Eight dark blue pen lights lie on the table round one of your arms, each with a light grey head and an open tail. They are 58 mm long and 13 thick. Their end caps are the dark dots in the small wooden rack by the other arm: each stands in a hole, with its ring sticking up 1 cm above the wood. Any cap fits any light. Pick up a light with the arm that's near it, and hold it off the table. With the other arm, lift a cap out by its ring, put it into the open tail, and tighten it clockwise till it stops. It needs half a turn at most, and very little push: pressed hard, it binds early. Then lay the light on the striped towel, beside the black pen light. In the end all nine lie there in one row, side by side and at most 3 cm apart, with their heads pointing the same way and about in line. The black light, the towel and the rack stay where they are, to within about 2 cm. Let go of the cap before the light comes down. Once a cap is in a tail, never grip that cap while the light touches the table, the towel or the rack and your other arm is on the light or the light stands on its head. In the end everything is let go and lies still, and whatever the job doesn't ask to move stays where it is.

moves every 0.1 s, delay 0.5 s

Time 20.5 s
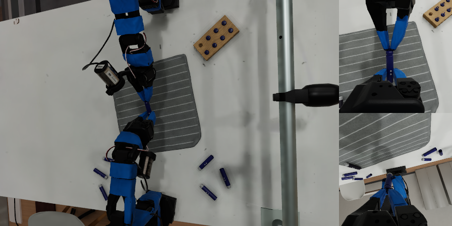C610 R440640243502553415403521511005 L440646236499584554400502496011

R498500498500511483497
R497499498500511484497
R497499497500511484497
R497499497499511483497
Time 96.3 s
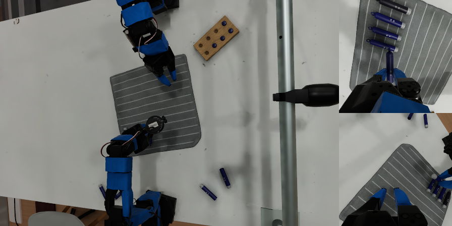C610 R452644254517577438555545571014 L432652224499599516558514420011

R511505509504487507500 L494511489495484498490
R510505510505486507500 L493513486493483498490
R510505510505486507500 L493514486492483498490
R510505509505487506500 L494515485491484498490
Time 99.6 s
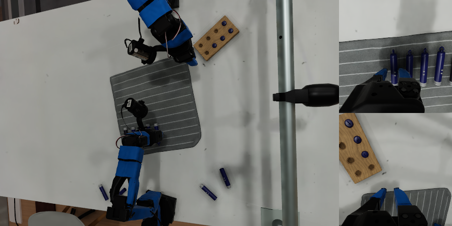C610 R468651269518594472469533589014 L434665217500600497599500516022

R504502504502493503500 L475497489500480500500
R503502504502493503500 L476497487500480500500
R503501503501493502500 L477497486500481500500
R504501504501493502500 L478498485500481500500
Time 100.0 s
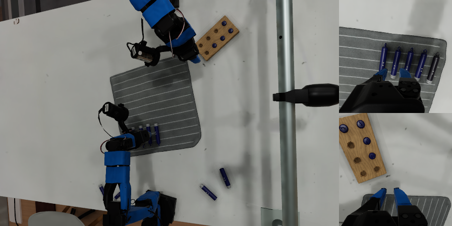C610 R469652271517596476458529586014 L426659216500600499592500539023

R504502504502493503500 L479498484501480501500
R504502504502492503500 L480498485503480502500
R503501504501492502500 L482498483502481502500
R503501504501493502500 L483498480501481501500
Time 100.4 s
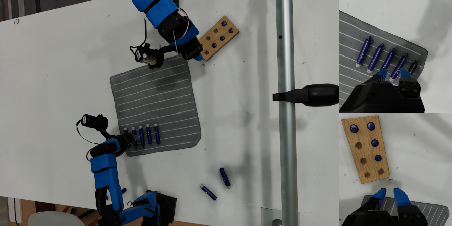C610 R470653272515597480447525581014 L416658211500600499577500564023

R503502504502493502500 L485499479501480501500
R504502504502493503500 L486498479501480501500
R504501504502493502500 L487498478501481501500
R503501504501493502500 L488499478501481501500
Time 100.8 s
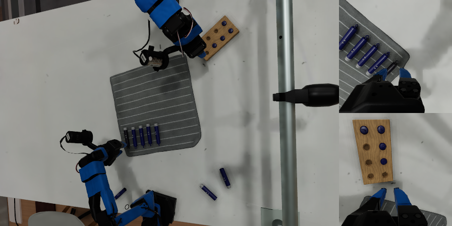C610 R472654274513598484437520575014 L408657204500600499555500583023

R503501504501493502500 L490499478500480500500
R503502504502493502500 L491499478500480501500
R503502504502493502500 L492499478501481501500
R503502504502492502500 L493499477500481501500
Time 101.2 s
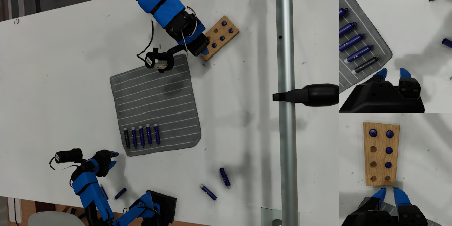C610 R473655277511599488429516569014 L403657195500600500530500595023

R503502504502492502500 L494499478501480501500
R503501504502493502500 L496500478501480501500
R502501504502493502500 L499499477500481501500
R502502504502493502500 L501499477500481501500
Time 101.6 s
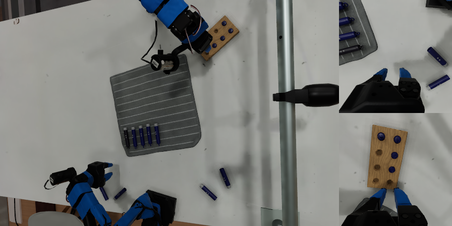C610 R474656278508599492421512561014 L399657185500600500501500600023

R503502504502493502500 L503499477500480501500
R503502504502493502500 L504500478500480501500
R503503503501493502500 L505501480500481501500
R503504502502494502500 L505502483500483501500
